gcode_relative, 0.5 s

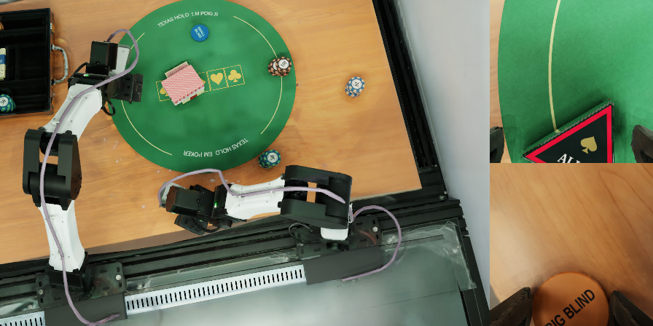R 127 35 13, 20 39 -90, 85 -52 -4, 48. L 478 147 22, 39 -13 -91, -33 -94 0, 81. Camera -138 -54 1417, 25 -5 -97, -18 -98 0

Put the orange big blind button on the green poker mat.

T1 G91 G1 X20.4 Y-17.2 Z46.1 A-0.2 B-0.4 C-5.5 S35.8
T2 G91 G1 X-12.9 Y11.0 Z69.5 A-0.1 B-0.5 C2.6 S81.5
